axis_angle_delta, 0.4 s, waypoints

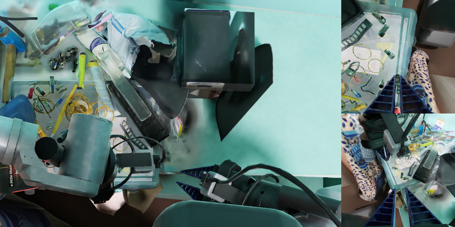R 213 14 155, 23 85 -47, 96 -26 0, 22. L 207 182 97, -1 -1 -100, -97 -22 1, 10. Camera 133 30 1090, 22 2 -98, 9 -100 0

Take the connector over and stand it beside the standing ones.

right position: 0.0 0.0 0.0; rotation: -0.82 -0.46 -0.35 0.1; gripper: 2.1
left position: 1.5 -1.1 3.5; rotation: -0.26 0.14 0.95 45.4; gripper: 0.0
